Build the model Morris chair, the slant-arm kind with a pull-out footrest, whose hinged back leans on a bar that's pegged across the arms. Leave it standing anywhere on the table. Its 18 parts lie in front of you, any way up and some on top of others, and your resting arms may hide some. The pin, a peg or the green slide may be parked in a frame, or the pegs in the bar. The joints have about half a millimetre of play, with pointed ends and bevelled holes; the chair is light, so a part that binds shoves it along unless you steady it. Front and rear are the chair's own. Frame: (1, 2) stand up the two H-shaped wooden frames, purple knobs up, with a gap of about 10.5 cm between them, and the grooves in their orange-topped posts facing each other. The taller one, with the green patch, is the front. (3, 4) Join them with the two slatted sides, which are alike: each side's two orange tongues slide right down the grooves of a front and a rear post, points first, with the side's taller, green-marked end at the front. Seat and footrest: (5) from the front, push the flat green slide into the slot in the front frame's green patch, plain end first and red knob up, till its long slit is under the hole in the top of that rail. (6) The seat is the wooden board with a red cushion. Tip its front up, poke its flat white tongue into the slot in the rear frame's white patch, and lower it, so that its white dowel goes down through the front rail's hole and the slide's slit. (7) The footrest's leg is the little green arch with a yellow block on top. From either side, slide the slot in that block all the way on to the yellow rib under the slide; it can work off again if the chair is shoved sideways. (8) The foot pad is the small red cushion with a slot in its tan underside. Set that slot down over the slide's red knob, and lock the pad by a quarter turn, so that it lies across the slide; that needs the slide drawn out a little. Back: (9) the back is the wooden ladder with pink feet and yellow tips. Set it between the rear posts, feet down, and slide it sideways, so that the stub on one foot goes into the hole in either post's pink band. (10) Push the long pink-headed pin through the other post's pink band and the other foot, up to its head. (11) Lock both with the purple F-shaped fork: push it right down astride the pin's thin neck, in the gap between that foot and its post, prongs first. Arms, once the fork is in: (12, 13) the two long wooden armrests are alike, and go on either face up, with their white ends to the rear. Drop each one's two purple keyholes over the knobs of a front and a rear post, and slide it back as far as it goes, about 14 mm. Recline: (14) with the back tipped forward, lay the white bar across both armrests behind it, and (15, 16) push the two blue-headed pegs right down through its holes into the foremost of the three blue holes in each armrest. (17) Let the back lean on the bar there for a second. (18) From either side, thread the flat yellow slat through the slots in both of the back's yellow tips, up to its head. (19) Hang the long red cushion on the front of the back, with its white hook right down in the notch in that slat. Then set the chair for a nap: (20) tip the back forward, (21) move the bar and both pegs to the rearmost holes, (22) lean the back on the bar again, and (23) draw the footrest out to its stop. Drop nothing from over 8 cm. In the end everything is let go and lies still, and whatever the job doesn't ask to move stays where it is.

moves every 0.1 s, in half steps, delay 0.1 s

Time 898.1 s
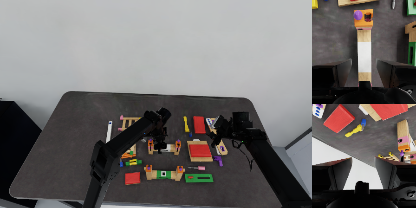C549 R568675355461573556431517430041 L513697350526596498492500400046

L449450512518542508500
L453472511518544508500
L453478513518544508500
L453484513518544508500
